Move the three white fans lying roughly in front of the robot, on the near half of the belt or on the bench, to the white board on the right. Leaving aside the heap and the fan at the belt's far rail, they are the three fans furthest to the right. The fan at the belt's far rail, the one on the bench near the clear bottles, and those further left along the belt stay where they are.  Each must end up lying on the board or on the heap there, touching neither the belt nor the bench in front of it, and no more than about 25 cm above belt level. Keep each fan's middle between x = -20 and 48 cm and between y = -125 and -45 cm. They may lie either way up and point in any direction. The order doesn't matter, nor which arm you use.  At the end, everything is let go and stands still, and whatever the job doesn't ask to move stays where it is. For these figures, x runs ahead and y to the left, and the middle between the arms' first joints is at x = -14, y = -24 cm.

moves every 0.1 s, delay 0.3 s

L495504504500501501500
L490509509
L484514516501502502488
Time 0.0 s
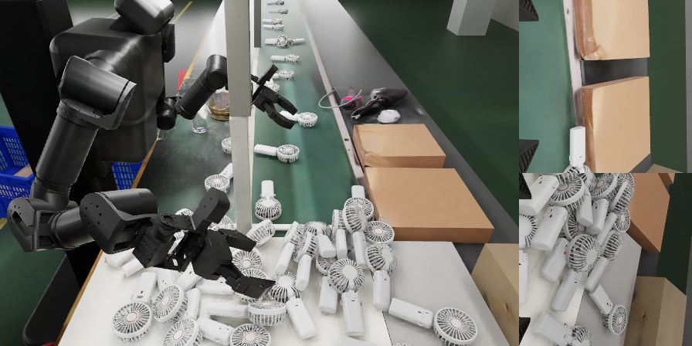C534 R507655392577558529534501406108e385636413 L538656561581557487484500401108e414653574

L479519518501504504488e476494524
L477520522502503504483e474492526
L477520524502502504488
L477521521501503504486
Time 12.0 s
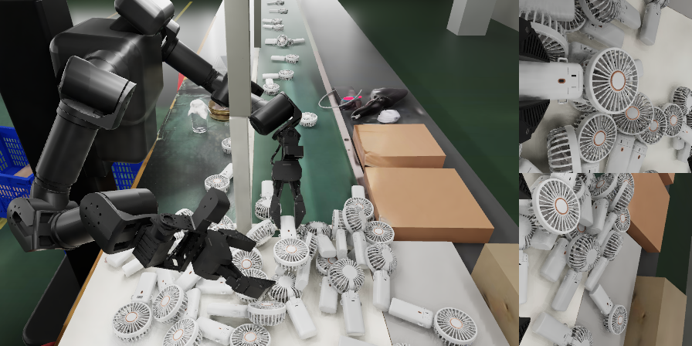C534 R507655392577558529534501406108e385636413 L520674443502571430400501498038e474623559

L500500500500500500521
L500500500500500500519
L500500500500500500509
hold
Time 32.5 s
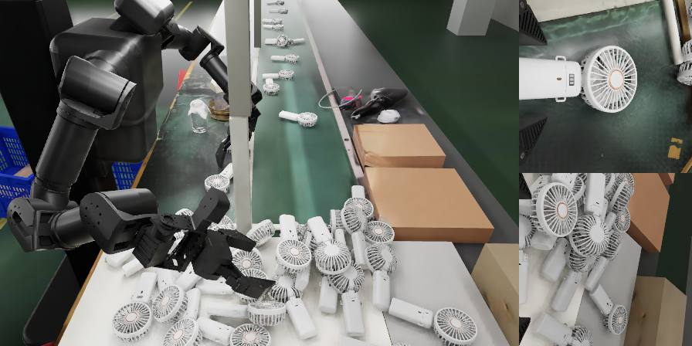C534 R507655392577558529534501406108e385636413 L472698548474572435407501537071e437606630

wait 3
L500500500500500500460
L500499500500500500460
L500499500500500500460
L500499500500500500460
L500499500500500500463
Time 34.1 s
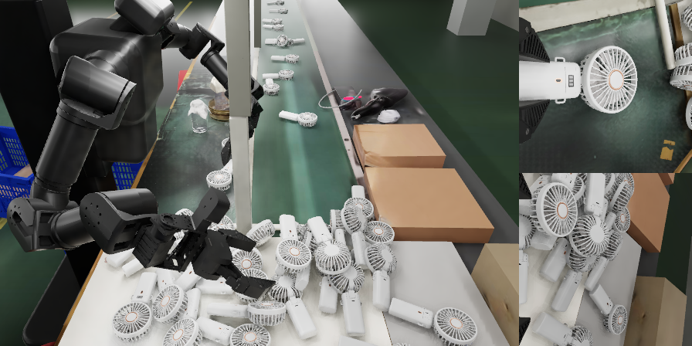C534 R507655392577558529534501406108e385636413 L475692547474571435407500537038e437604631

L524480477499495499490
L525482476499494499490
L526483475499494500490
L525484475499494500490
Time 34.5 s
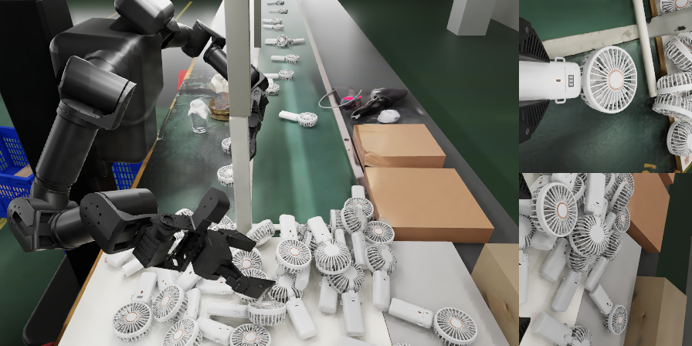C534 R507655392577558529534501406108e385636413 L484684541479572433404500530038e440602631

L525484475500494499490
L525485475500494499490
L525484474499494499490
L525484475499493499490
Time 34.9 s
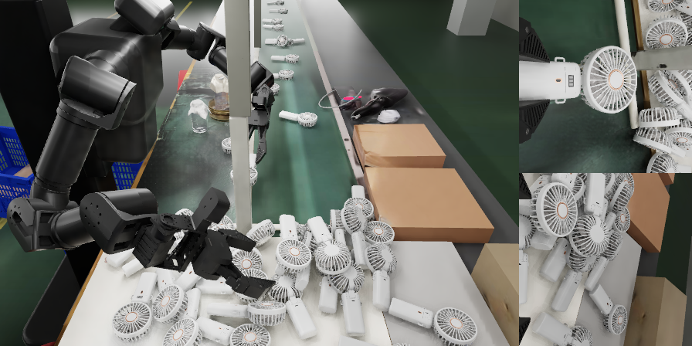C534 R507655392577558529534501406108e385636413 L494678531485572432402499520038e445604628

L525484475499493499490e513510487
L524484474499494499490e514511485
L523485473499494499490
L522485473500494499490
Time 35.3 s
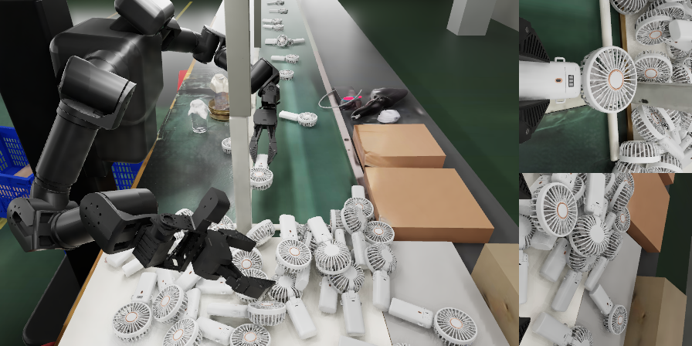C534 R507655392577558529534501406108e385636413 L504673522493572431401500510038e451606624

L523485472500494499490
L520486470499495500490
L519488469499496500490
L517489469500496499490
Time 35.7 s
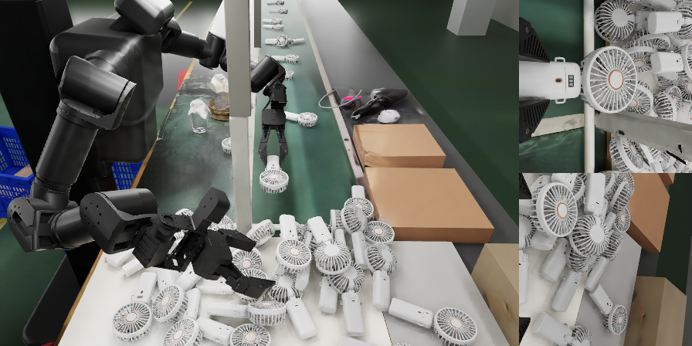C534 R507655392577558529534501406108e385636413 L513668511500572431400500501038e457610617

L515489467500496499490
L512491466
L511492465499498500490
L510494466e513510470
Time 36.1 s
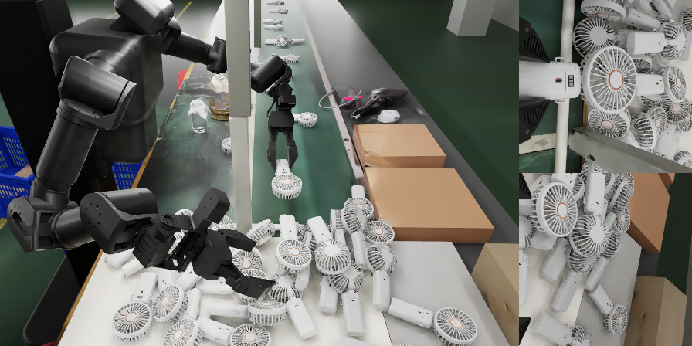C534 R507655392577558529534501406108e385636413 L520664499504572431400500494038e465612608

L507494465499498500490e511510469
L505495464
L505495464500499500490
L507495465500498499490
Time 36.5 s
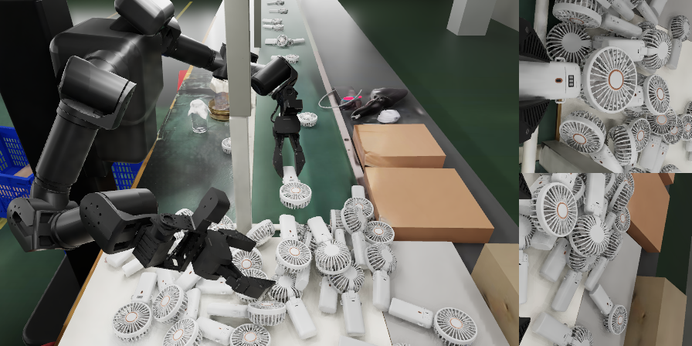C534 R507655392577558529534501406108e385636413 L524662485506572431400501491038e471615597

L506495464
L506496465
L506496465500499500490
L507497465
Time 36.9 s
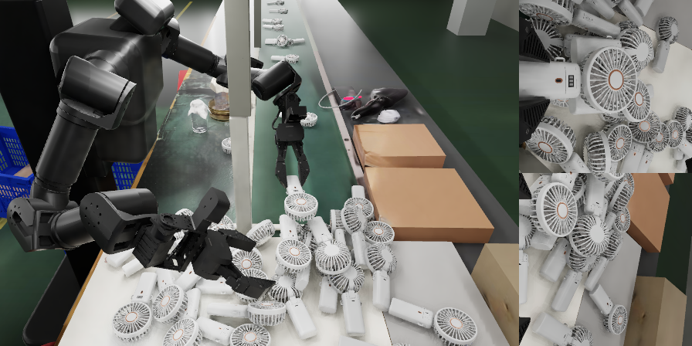C534 R507655392577558529534501406108e385636413 L526661471508572431401501489038e476616584

L506497465500498500490
L504498479
L503499482
L506501481
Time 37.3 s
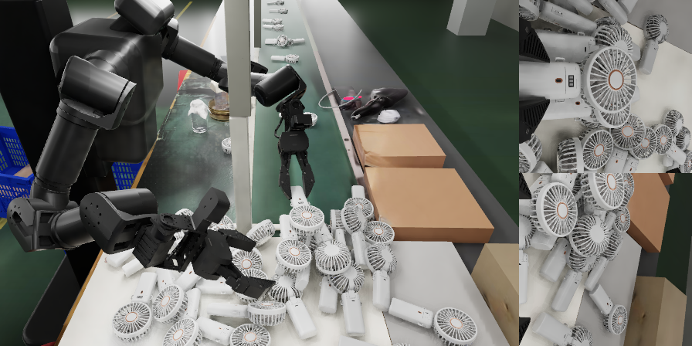C534 R507655392577558529534501406108e385636413 L528660456509572431401500488038e479616571

L503499477
L503499487
L503502490
L503504490
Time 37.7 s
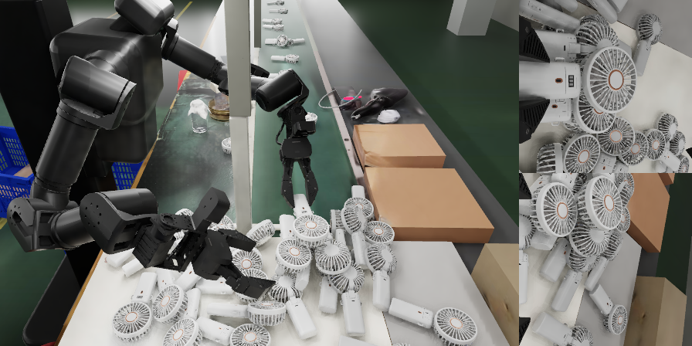C534 R507655392577558529534501406108e385636413 L529660448510572431401500487038e480615563

L501504490
L501503492e503493496
L501502493e504492497
L504502494500499499490
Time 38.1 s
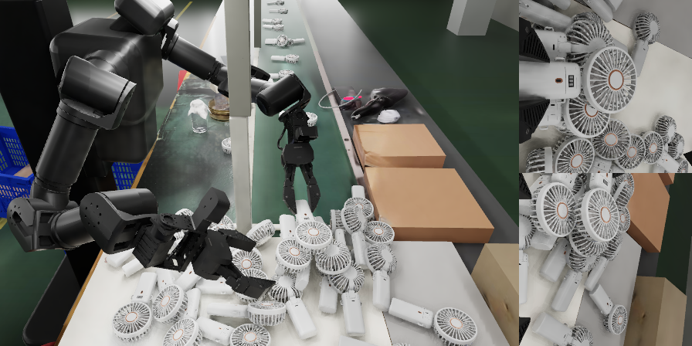C534 R507655392577558529534501406108e385636413 L530661444510572431401501487038e480614558

L502503493
L500502492
L500501496
Le502496500
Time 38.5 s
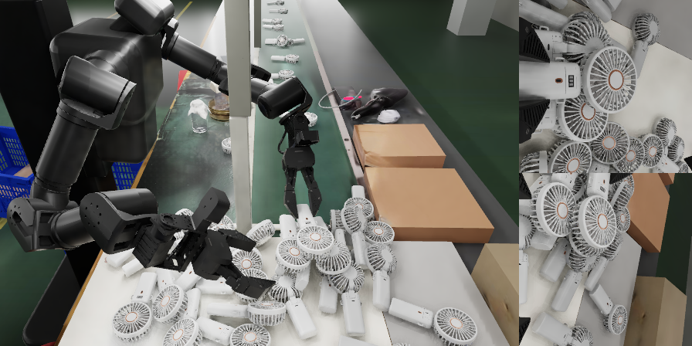C534 R507655392577558529534501406108e385636413 L531663441510572431401501486038e481613557

Le502496501
L503499500
L503499500
hold
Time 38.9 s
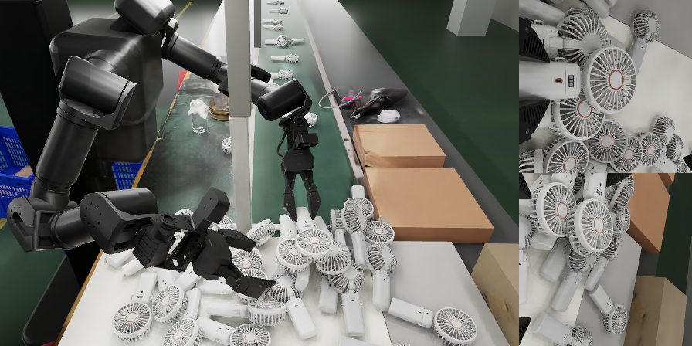C534 R507655392577558529534501406108e385636413 L530663439510571431401500486038e481613555

L500498499
hold
L500502499
L500505500
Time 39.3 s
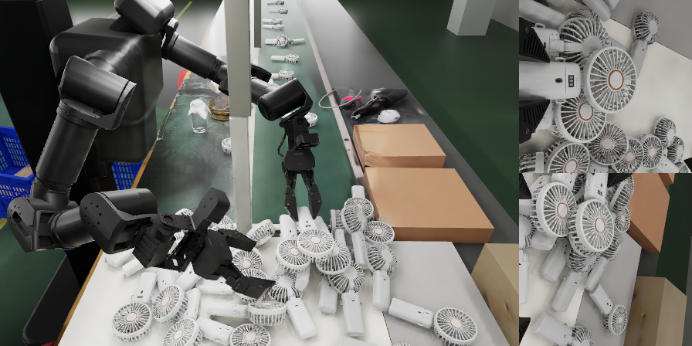C534 R507655392577558529534501406108e385636413 L531664440511572431401501486038e481612555

L499507500
L498508500
L499509500
L499508500
L499508500e502496501
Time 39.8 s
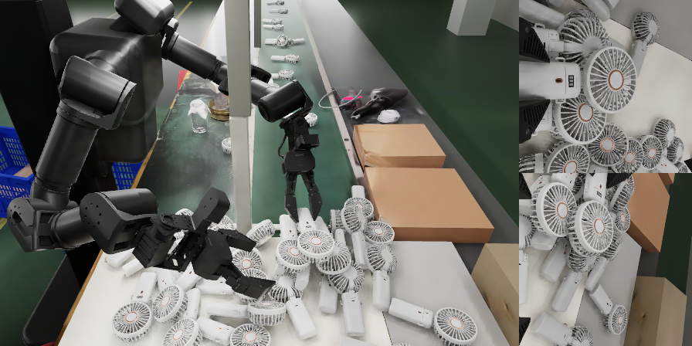C534 R507655392577558529534501406108e385636413 L531665440511571431401501486038e481612555

L499508500e503495501
L502508503
L503509504
L500500500500500500490
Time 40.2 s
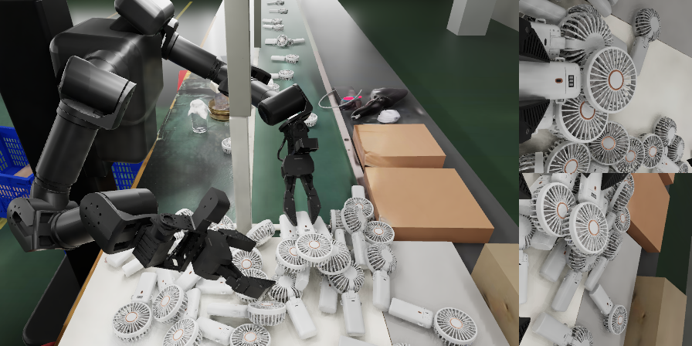C534 R507655392577558529534501406108e385636413 L530667438510571430401500486038e481612555

L500500500
hold
hold
hold
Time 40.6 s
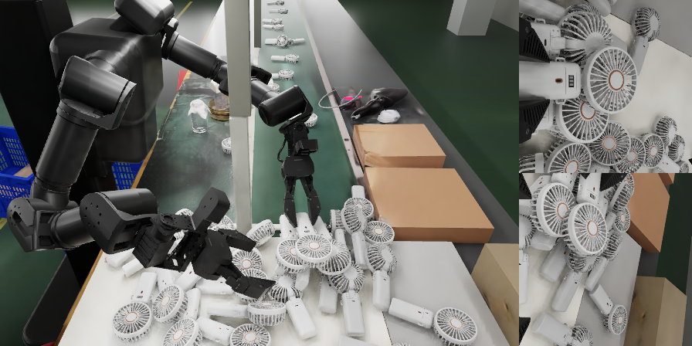C534 R507655392577558529534501406108e385636413 L530667438510570430401500487038e481612555

L500501500500500500521
L500501500500500500521
L500501500500500500519
L500501501500500500509
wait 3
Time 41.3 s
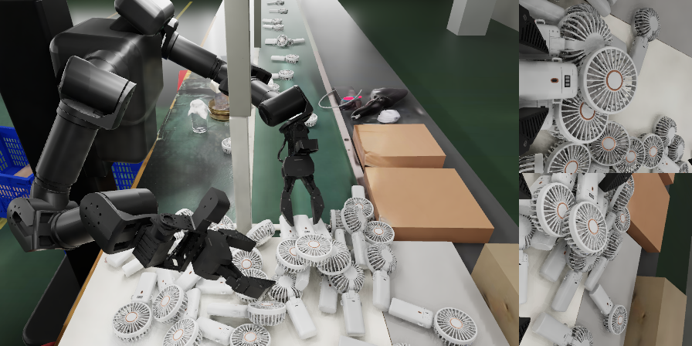C534 R507655392577558529534501406108e385636413 L530667438510570430401501486055e481612555

hold
L499495505
L499490510
L500482515
L499476519
L499473520500500499532
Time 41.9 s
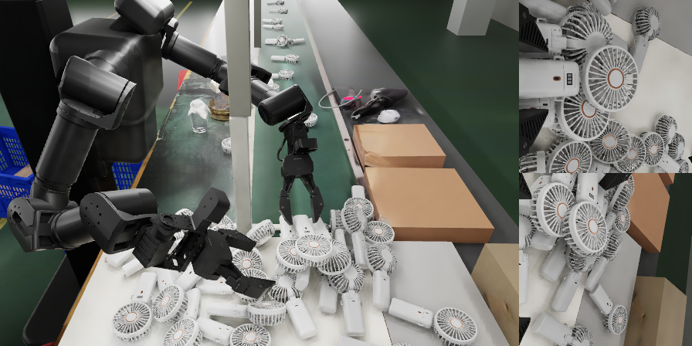C534 R507655392577558529534501406108e385636413 L530666440509570430401500487058e481612557

L499474520500500499532
L499474519500500499524
L499474520500500499509
L499474520
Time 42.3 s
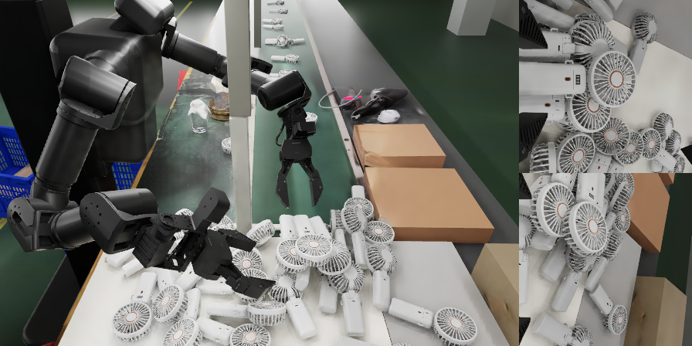C534 R507655392577558529534501406108e385636413 L529658448509571430401500487073e482610565

L499474520
L500484512
L501493503
hold
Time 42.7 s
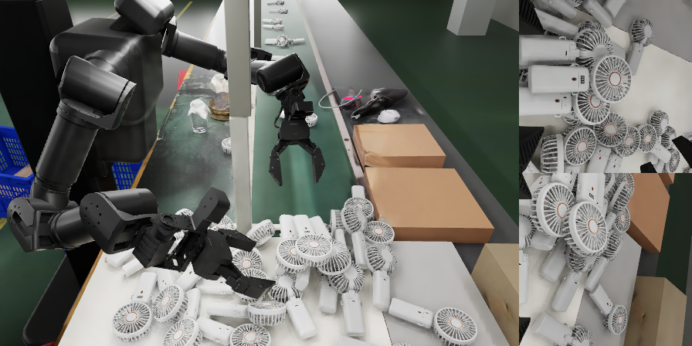C534 R507655392577558529534501406108e385636413 L528649456509571430401500487090e483607573

hold
hold
hold
hold
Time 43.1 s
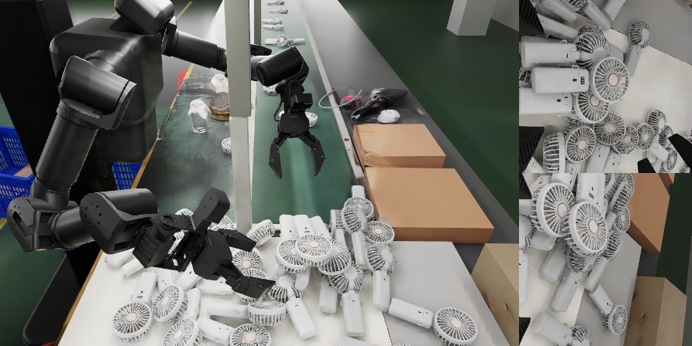C534 R507655392577558529534501406108e385636413 L528646458510571430401501487090e483606575

hold
hold
hold
hold
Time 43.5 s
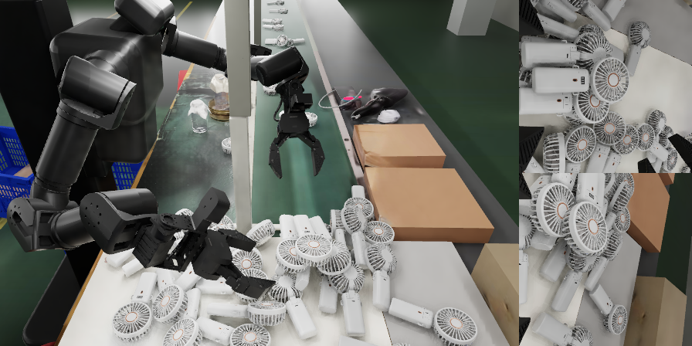C534 R507655392577558529534501406108e385636413 L528646458510571430401501487090e483606575

hold
hold
hold
hold
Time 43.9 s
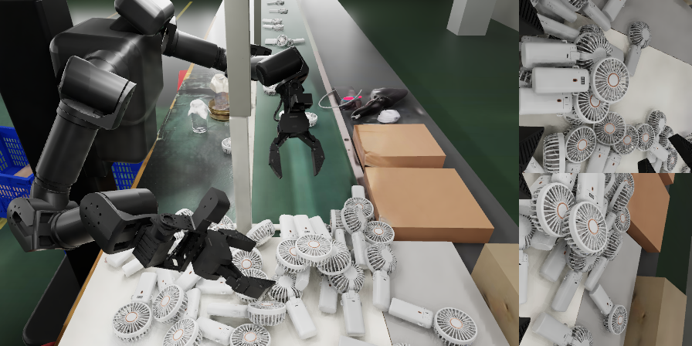C534 R507655392577558529534501406108e385636413 L528646458510571430401501487090e483605575

done
